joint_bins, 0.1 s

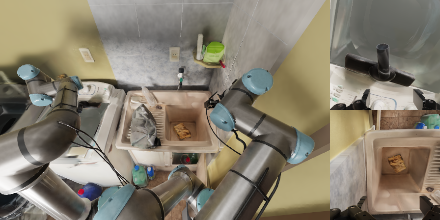R joints 45 -126 111 -95 -69 -41, 379 -265 854, 46 3 -89, 0 100 4, 88. L joints 121 -71 82 -126 -96 10, 570 670 743, 41 13 -90, -33 94 -2, 74. Camera -75 -32 1354, 66 4 -75, 4 -100 -2

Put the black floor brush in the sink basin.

128 128 128 128 128 128 255 128 128 130 126 128 128 217
